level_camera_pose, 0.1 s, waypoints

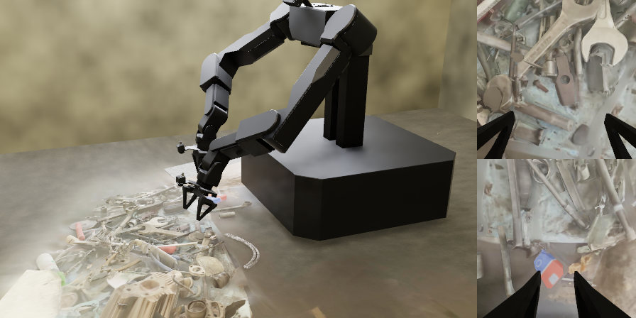R -139 760 1942, -16 98 -6, -34 0 94, 37. L -153 806 1700, -40 88 -24, -50 1 87, 99. Camera 876, 0 34 94, 100 0 0
R465690735484598494466500594037 L462701675460588476450501587099

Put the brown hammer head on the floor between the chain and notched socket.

R465690735484598494466500594038 L461701676460588477451500587099
